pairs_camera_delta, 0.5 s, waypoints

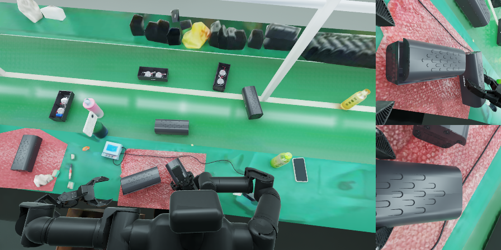R -43 313 1200, -25 -1 97, 85 -49 21, 93. L -414 356 1124, 77 -1 64, 33 87 -38, 108. Camera 1280, 0 -40 -92

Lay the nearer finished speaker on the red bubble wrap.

R: position x=-2 y=+7 z=+8 rotation rx=-0.2 ry=+0.1 rz=-0.3 grip=+15 | L: position x=+0 y=+0 z=+0 grip=-1
